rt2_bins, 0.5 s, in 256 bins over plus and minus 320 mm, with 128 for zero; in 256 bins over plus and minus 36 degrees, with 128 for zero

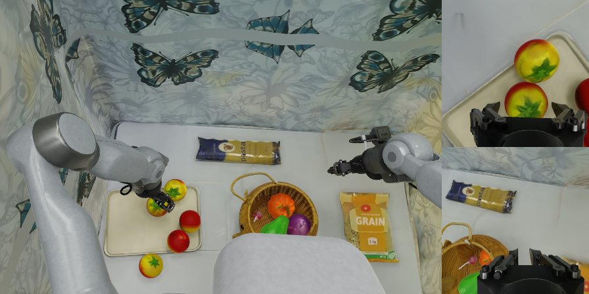R 484 -282 217, 24 29 -93, 29 -93 -21, 22. L 412 236 44, 0 0 -100, -50 -87 0, 89. Camera 18 34 1287, 44 1 -90, 5 -100 2

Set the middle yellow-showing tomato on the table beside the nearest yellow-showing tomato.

0 128 128 128 128 128 128 193 128 127 126 127 128 128 169
